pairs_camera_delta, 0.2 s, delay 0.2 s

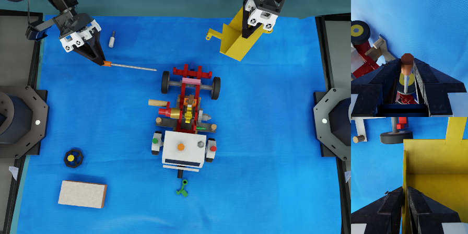R 156 -189 532, -21 56 80, 19 -78 60, 3. L -204 -151 642, 40 77 49, 2 -54 84, 12. Camera 657, 1 -23 -97

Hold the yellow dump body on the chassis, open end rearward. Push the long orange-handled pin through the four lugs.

R: position x=-14 y=+8 z=-14 rotation rx=-6.0 ry=-12.6 rz=-12.8 grip=-3 | L: position x=+6 y=-3 z=-3 rotation rx=-0.2 ry=-0.1 rz=-0.4 grip=-12
